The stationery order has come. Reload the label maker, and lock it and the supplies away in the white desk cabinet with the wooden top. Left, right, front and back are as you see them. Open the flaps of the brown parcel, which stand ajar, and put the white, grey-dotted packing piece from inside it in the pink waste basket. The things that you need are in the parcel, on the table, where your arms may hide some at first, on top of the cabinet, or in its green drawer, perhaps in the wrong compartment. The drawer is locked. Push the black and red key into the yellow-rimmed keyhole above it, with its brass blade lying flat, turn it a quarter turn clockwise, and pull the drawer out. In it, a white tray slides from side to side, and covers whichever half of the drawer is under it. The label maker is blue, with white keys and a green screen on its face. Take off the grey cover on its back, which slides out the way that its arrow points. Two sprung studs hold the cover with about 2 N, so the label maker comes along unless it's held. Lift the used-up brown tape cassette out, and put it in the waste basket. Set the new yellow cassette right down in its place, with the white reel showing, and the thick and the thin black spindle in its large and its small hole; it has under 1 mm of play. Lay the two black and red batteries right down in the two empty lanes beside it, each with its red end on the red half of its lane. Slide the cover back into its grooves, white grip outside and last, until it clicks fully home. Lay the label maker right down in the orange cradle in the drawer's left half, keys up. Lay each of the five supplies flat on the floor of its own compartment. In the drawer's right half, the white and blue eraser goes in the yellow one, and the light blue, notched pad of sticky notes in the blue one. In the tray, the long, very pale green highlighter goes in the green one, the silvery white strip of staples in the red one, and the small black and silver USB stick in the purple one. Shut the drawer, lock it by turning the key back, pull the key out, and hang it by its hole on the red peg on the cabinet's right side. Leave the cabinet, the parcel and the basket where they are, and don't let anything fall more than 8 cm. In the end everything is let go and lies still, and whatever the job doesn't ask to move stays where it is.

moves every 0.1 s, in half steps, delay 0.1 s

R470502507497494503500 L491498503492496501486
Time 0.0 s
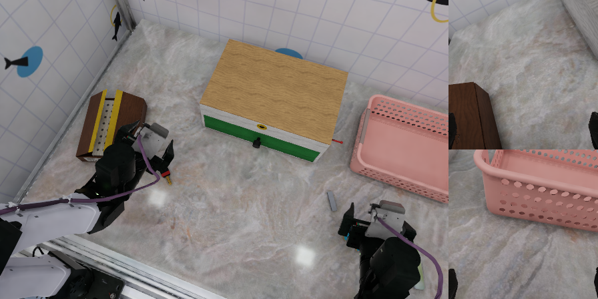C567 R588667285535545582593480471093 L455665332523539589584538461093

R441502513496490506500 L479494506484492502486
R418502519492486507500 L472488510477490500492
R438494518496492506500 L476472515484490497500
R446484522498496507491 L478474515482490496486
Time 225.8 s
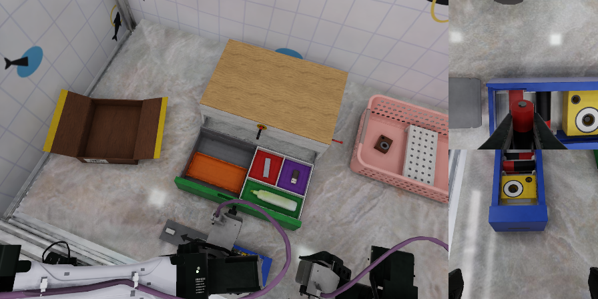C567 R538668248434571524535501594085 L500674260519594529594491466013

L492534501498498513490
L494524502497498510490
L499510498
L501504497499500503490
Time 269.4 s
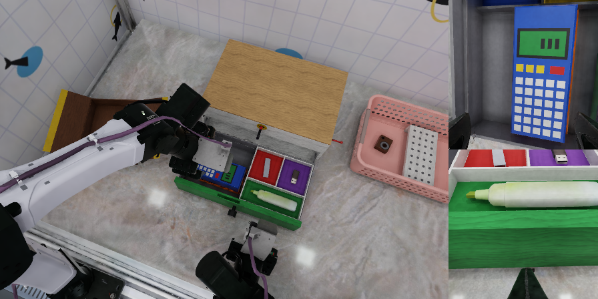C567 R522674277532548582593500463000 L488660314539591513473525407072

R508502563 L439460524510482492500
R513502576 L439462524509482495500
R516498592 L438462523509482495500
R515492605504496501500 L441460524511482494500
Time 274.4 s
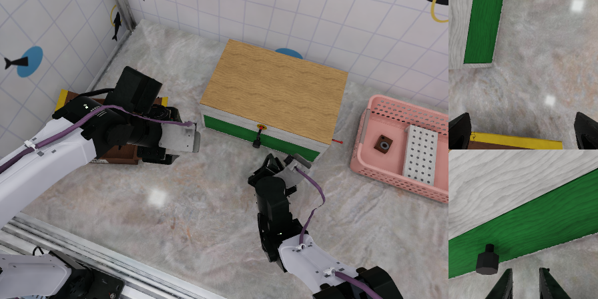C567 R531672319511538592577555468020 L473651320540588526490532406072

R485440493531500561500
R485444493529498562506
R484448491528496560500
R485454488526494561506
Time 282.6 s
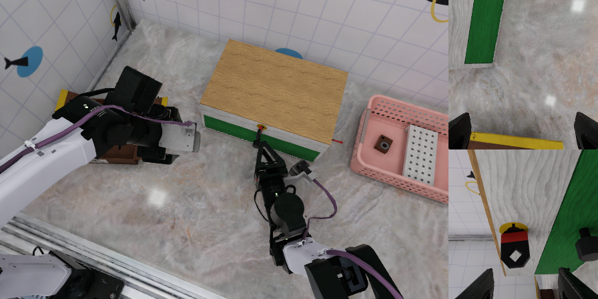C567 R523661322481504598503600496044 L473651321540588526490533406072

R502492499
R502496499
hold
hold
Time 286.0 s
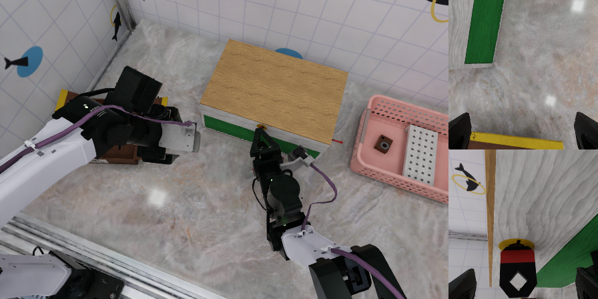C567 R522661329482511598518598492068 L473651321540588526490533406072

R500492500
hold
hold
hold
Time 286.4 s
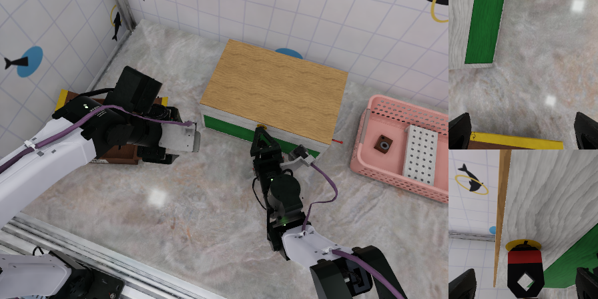C567 R522660329482510598518598493068 L473651321540588526490533406072

hold
R500500500500500500460 L474502503497484499500
R500500500500500500460 L447506507497470497500
R500500500500500500460 L424510508492456496500
R500500500500500500481 L413520502490450497500
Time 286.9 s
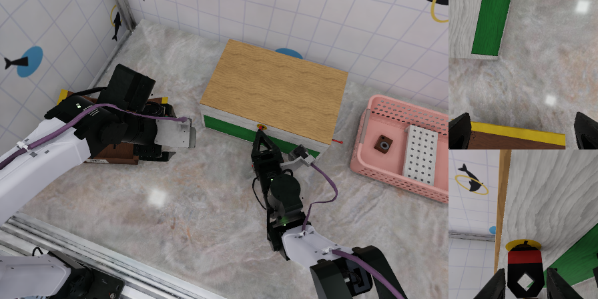C567 R522660329482510598518598493026 L468650322539587530497534406072

R500500500500500500486 L415528501486448497500
R500500500500500500487 L416532499486448497500
R500500500495500487487 L417530500486448497500
R500500500491500476490 L425528498488452496500
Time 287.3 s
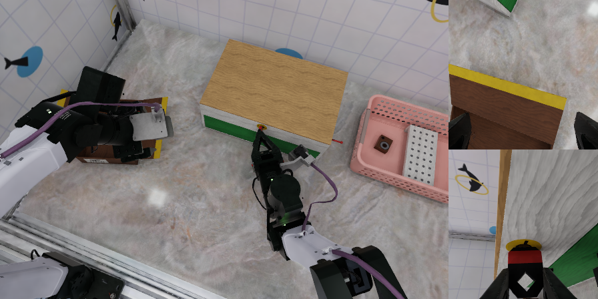C567 R522659329482510598518598493023 L455651324532587536522530407072

R500500500490500472490 L444524497490462497500
R501500502490502472490 L454524496490468497500
R501500502490502474490 L462522495492474496500
R501500502493502475490 L462524495493476498500
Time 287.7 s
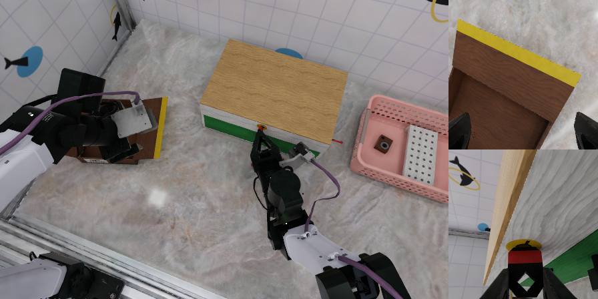C567 R522659329483517597529595489023 L446652324527588539540527412072

R501500502494504477490 L468522493493480498500
R501500502495504481490 L474520492493482498500
R503500503495506481490 L476520492493484498500
R505500502497506486490 L484522491494488500500
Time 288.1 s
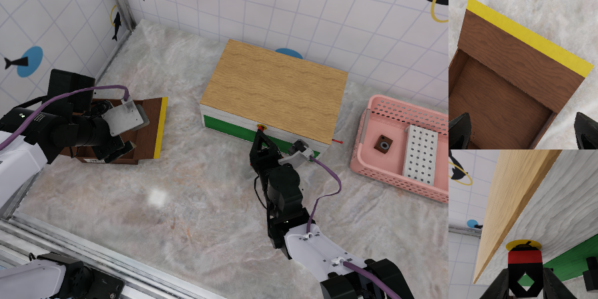C567 R523659329484521596537592486023 L442652325524588541548525416072

R505500502493506475490 L490522489494492500500
R503500503489506464490 L494520489494494502500
R506500504485506452490 L494520489496496501500
R505500502483506447490 L496520489
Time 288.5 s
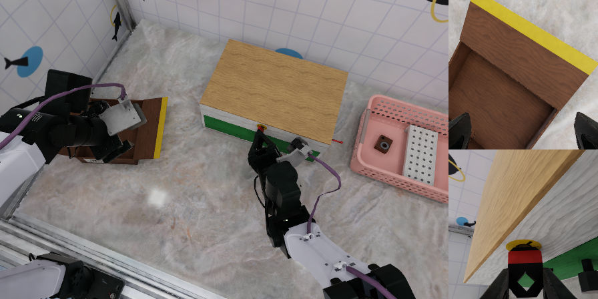C567 R522659329486526596546587483023 L440652325523588541551525418072

R505500502482504445490 L496520489
R505500502482504445490 L497514492
R505500502484504444490 L499508498
R505500502483504442490
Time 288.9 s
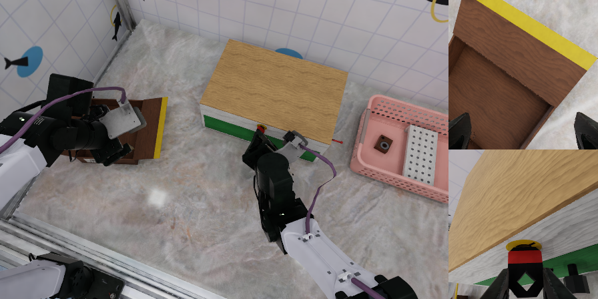C567 R522659329494537593565572475023 L440654324522589540552524418072

R505500502483504442490
R505498502481502443490
R505498502482502445490
R505498502484504444490
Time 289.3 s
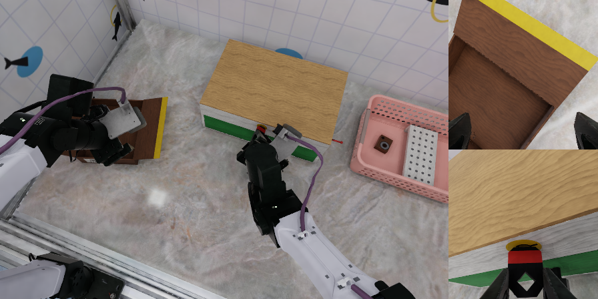C567 R522658329505547588583548470023 L440655324522589540552524418072

R503500503485504442490
R503500503486506439490
R504500505486506437490
R504500505486504437490
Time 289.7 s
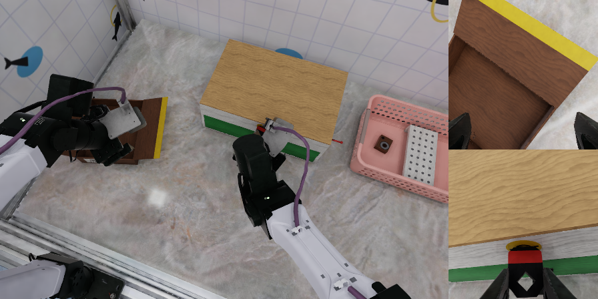C567 R522658329516552584591524467023 L440655324522589540552524418072

R503500503486504437490
R503502503486504437490
R504500505491504452490
R505502502496504465490
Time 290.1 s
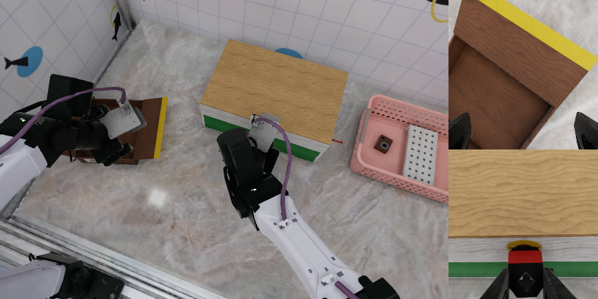C567 R522658329528554580594499467023 L440655324522589540552524418072

R504502505501504478490
R504502505502504482490
R504502505502506482490
R504502505503506484490
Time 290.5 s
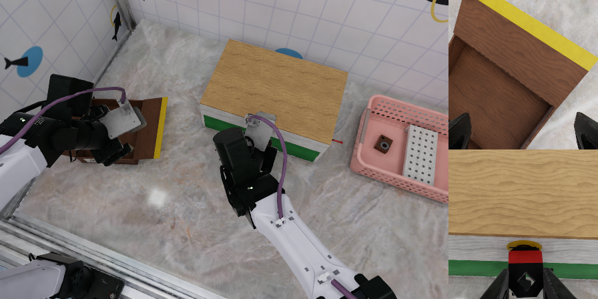C567 R522658329529553579595496468023 L440655324522589540552524418072

R504500505502506487490
R506500504504504492490
R505500502
R505500502
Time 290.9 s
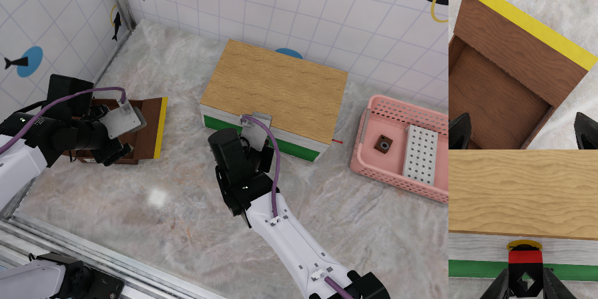C567 R522658329533551579594490467023 L440655324522589540552524418072

R505500502
R503500503
R503500503
hold
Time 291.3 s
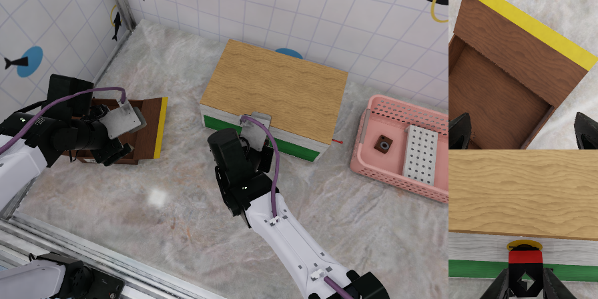C567 R522658329534551579594489467023 L440655324522589540552524418072

hold
hold
R497500491
R493500481
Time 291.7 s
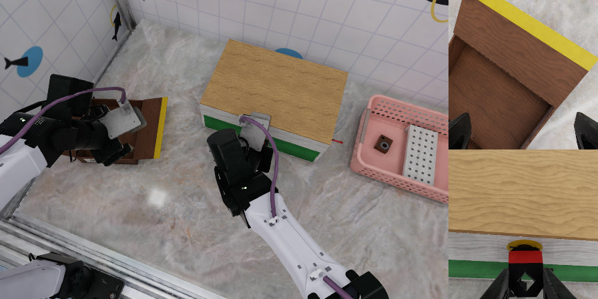C567 R522658329534550579594488467023 L440655324522589540552524418072

R488500466
R487498454
R481498437
R478498421490498502490
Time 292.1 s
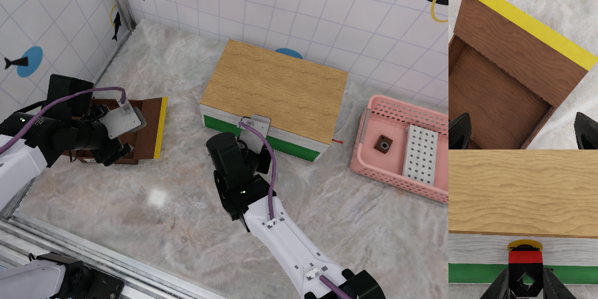C567 R522658329535546581593492464023 L440655324522589540552524418072

R482490411485498501490
R490482408482500502490
R520462433483502517490
R549458448481504524490
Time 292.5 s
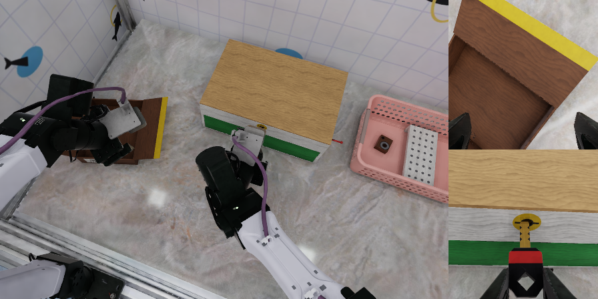C567 R518653321535544583593495463023 L440655324522589540552524418072

R578458450474506533490
R590460450468506541490
R588468449465504549490
R576470447465502555490
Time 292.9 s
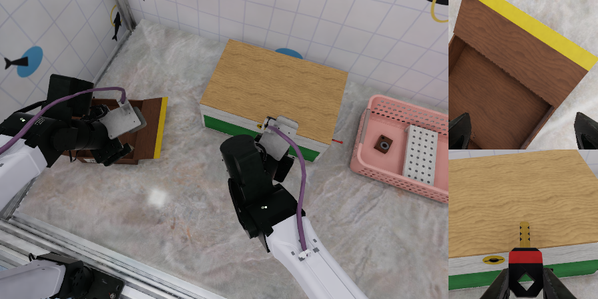C567 R534640320536548580589508455023 L440655324522589540552524418072

R560474448466502559490
R551476447468502563490
R543486448468502563490
R538492446468502565490
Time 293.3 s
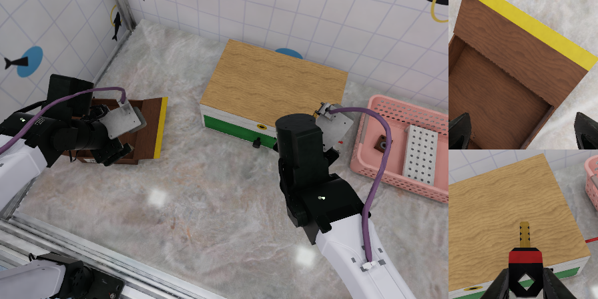C567 R548631320530557576581527448023 L440655324522589540552524418072

R533498443469504567490
R528498443470506569490
R522500443472506570490
R516500443472506570490
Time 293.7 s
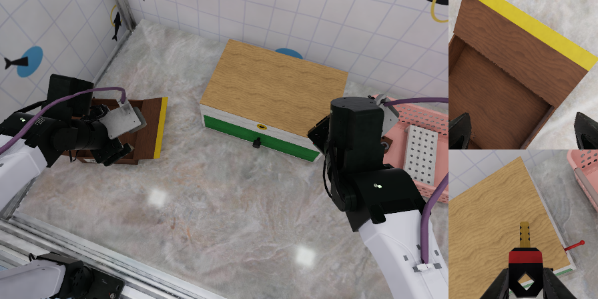C567 R560627320522566572568543441023 L440655324522589540552524418072

R512510445472506570490
R510516445473508572490
R508526446474508573490
R505538449472508574490
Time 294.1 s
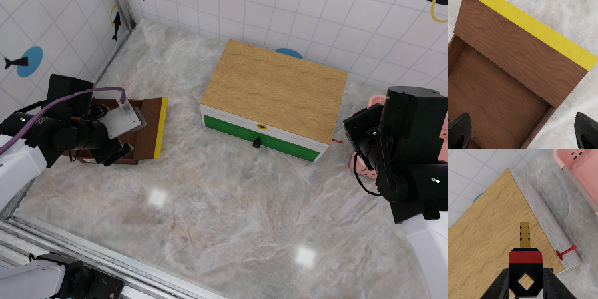C567 R570624319512569571550557435023 L440655324522589540552524418072

R496544455470508575490
R490548461472508576490
R483562464471508579490
R479572465469510579490
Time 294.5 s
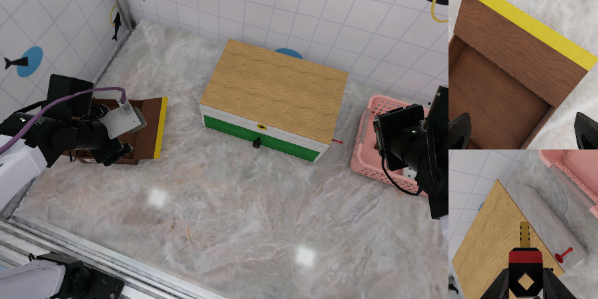C567 R578625318503571570529567431023 L440655324522589540552524418072

R473576467469510579490
R468578471472510580490
R461582474474510580490
R457584475477508577490
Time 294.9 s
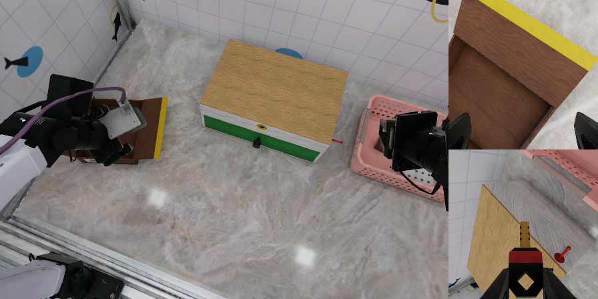C567 R582631319492572569506569428023 L440655324522589540552524418072

R453582477476506568490
R451576477478502561490
R451564477479500554490
R452560473481500552490
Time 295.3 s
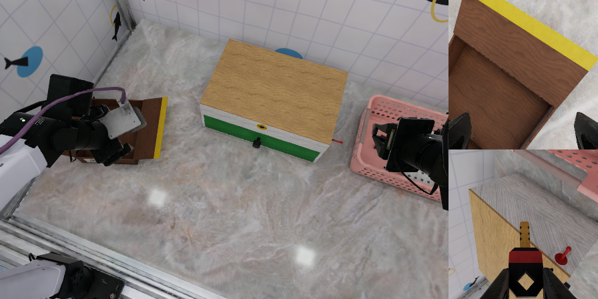C567 R581637320485571568491568427023 L440655324522589540552524418072

R454558472479498548490
R455558470478498546490
R457558469478496544490
R456560467478496544490
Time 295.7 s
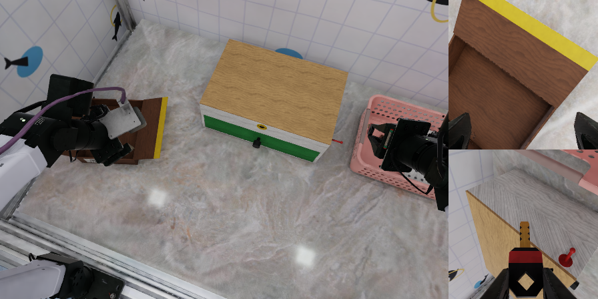C567 R581640322481569570483568428023 L440655324522589540552524418072

R456558467477496542490
R457552464478494540490
R457546463477492536490
R457542463479492535490
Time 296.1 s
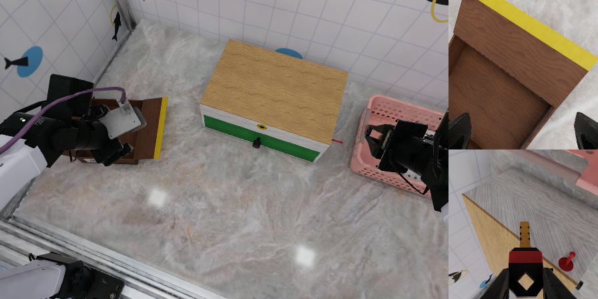C567 R581642322480568570479567429023 L440655324522589540552524418072

R456542461478492534490
R458542460476492534490
R459538464479492529490
R465528468482490526490
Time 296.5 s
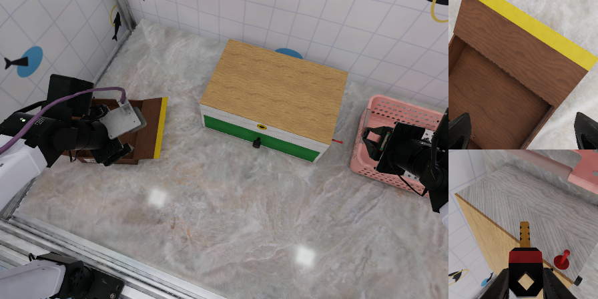C567 R580644321476569569475564427023 L440655324522589540552524418072

R468522469484492521490
R474514475488492515490
R482510481491494510490
R490504489495496504490
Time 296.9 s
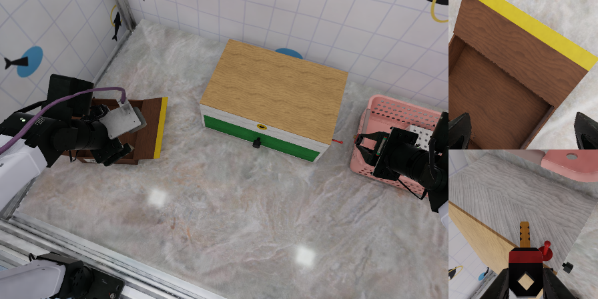C567 R577647319469570564472558423023 L440655324522589540552524418072

R496502495
hold
hold
hold
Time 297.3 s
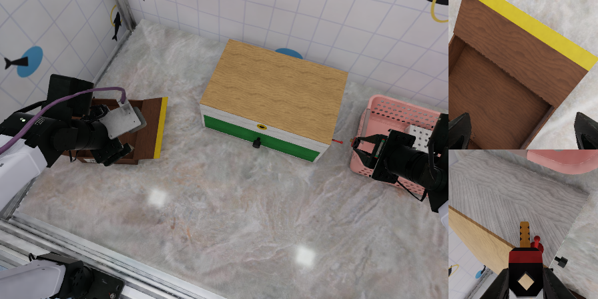C567 R575648317467571562472555422023 L440655324522589540552524418072

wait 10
R499514509497500499490
R497526514496498499490
R496536518494498500490
R498524518
R499510520500498500490
R496498523
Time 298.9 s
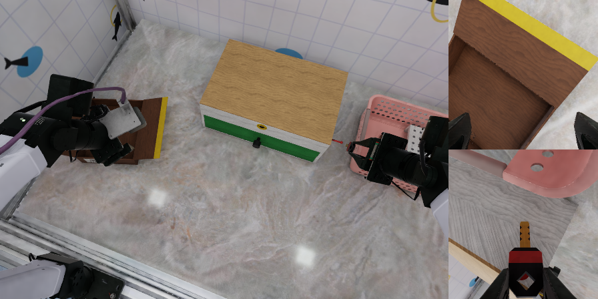C567 R576655317466574558471551419023 L440655324522589540552524418072

R496498523502498499490
R494502524
R492500524
R490500521502498499490
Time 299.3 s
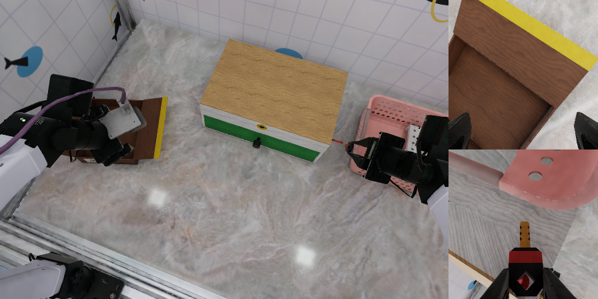C567 R576657319465574557471549418023 L440655324522589540552524418072

R493500522
R495494521
R497490520
R497484520
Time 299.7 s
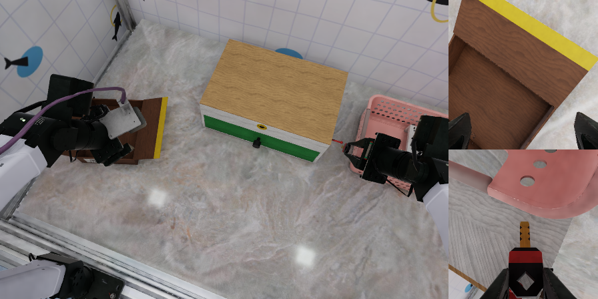C567 R575659319465575556471548417023 L440655324522589540552524418072

R497484520
R496484518
R496486518
R497488516
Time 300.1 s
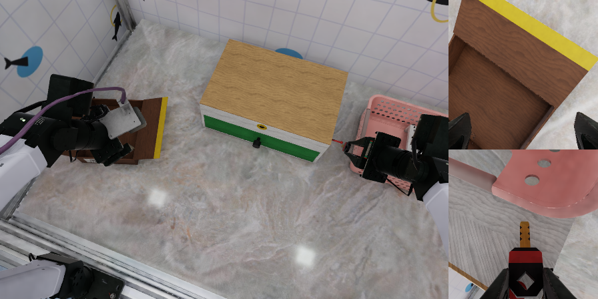C567 R575659320465575556472549417023 L440655324522589540552524418072

R497492510
R499498504
hold
hold
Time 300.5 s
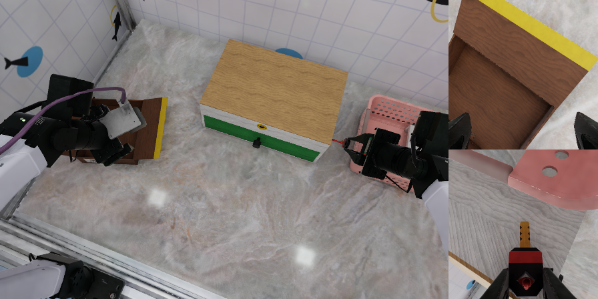C567 R575658321465574557473551418023 L440655324522589540552524418072

R496500501498500501490
R492500501498498501490
R487500500
R484502497498496501490
R483502495
R483502495
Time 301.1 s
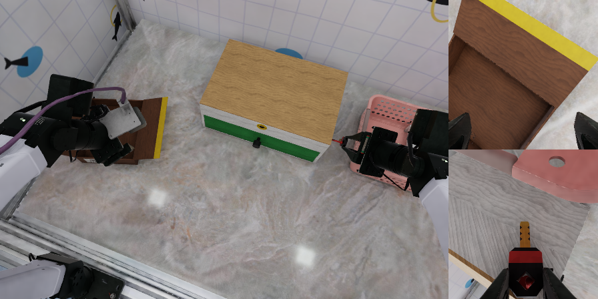C567 R573657322465574557474551418023 L440655324522589540552524418072

R482502496497496503490
R477500496497494503490
R473500497498494505490
R473498495498494505490
